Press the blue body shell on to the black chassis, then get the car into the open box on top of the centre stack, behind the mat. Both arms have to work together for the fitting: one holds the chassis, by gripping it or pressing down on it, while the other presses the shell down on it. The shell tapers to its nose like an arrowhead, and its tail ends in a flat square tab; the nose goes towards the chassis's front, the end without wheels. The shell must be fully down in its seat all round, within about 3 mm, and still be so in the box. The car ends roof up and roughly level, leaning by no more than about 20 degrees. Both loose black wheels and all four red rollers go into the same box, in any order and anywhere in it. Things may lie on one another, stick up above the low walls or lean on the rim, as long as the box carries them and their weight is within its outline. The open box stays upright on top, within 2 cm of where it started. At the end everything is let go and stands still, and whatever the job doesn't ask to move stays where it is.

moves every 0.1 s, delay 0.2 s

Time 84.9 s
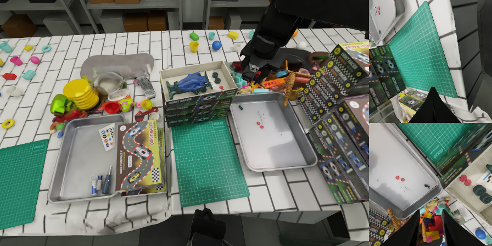C560 R552596340495600501413495548031e604518302 L514623256518575564479567429000e434605204

R540540472497475497500
R539539474498474498500
R536540479499477498500e520518487
R534543479498481498500e520527486
R519550481496491500500
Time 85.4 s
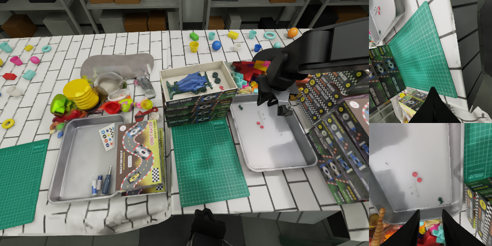C560 R569615333501600504400501499031e610515298 L514623256518575564479567429000e434605205

R513548490
R508533500e501531497
R502522500e503527495
R500511500
R504504502
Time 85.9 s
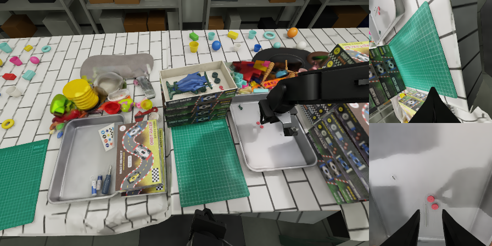C560 R573634327500600500400500490031e613528296 L514623256518575564479567429000e434605204

R504500504
R503500502e504503496
R503500500e505503496
R502500499
R504500499
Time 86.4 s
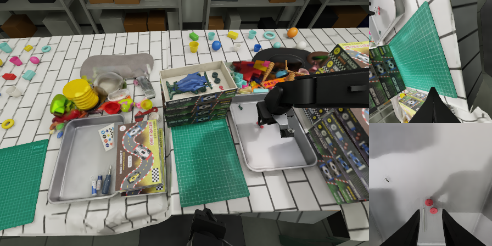C560 R573636328500600500400500490031e613531295 L514623256518575564479567429000e434605204

R503499499
R504499499
R503499499
R502499499
hold
hold
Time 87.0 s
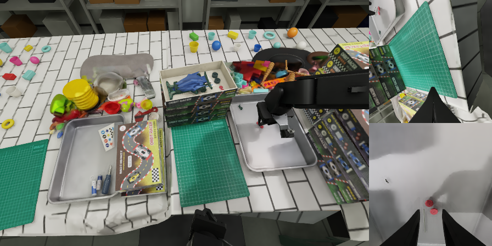C560 R574636328500600500400500491031e614532295 L514623256518575564479567429000e434605204

hold
R501504499
R501509498
R501513498
R501515497e500515497
R501512499e501514497
R498509500
R500505502
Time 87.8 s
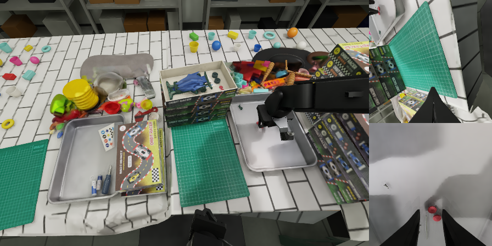C560 R574640326500600500400500491031e614535294 L514623256518575564479567429000e434605204

R499504503
R498503501
R498503501
R498503501
R498503501
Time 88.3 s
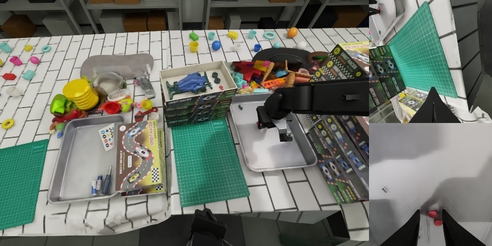C560 R575641327500600500400500492031e614536294 L514623256518575564479567429000e434605204

R498502500
R497501500
R498500501
R498501500
hold
hold
